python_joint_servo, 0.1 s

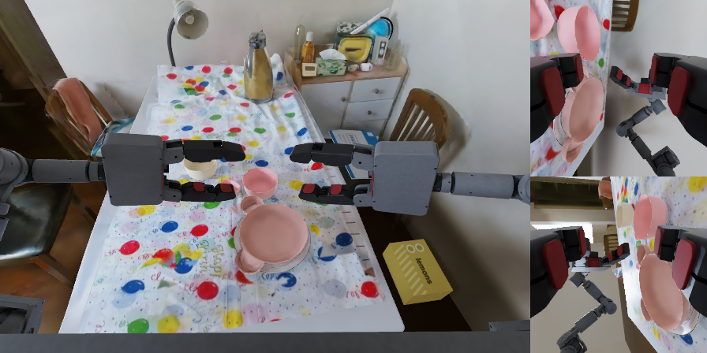R joints 127 -77 80 94 77 -74 -133, 599 -95 146, 35 90 -26, -10 -24 -97, 106. L joints -114 -75 99 -102 -81 76 -43, 607 82 142, 26 -93 -26, 7 -25 96, 106. Torso joints 392. Base. Head 0 45. Camera 134 0 604, 70 0 -71, 0 -100 0
right.servo_j([2.220, -1.340, 1.405, 1.634, 1.343, -1.295, -2.322])
right.gripper.move(0.106)
left.servo_j([-1.987, -1.317, 1.721, -1.779, -1.407, 1.326, -0.756])
left.gripper.move(0.106)
torso.move(0.392)
base.move(0.000, 0.000, 0.000)
head.move(0.000, 0.786)

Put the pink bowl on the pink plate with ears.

right.servo_j([2.311, -1.400, 1.365, 1.493, 1.294, -1.235, -2.347])
left.servo_j([-2.027, -1.353, 1.736, -1.712, -1.341, 1.258, -0.759])
head.move(0.000, 0.784)
